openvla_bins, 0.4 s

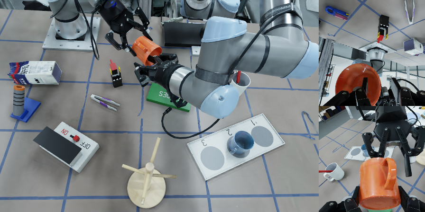R -54 -188 660, 62 70 36, -70 70 -16, 67. L -49 -137 641, -58 -42 70, -76 58 -29, 44. Camera 772, 8 -51 -86

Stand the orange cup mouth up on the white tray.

128 128 128 128 128 128 76 128 128 128 129 129 128 12
